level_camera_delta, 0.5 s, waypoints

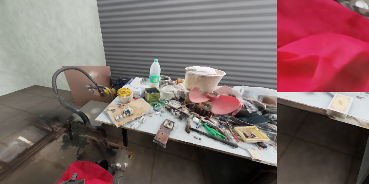R 583 399 93, -8 50 86, 100 0 10, 72. L -419 867 286, -1 81 58, 100 -3 5, 72. Base. Head 0 29. Camera 523, 0 47 88, 100 0 0

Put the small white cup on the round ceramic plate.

R500500500500500500500 L500500500 B525504526
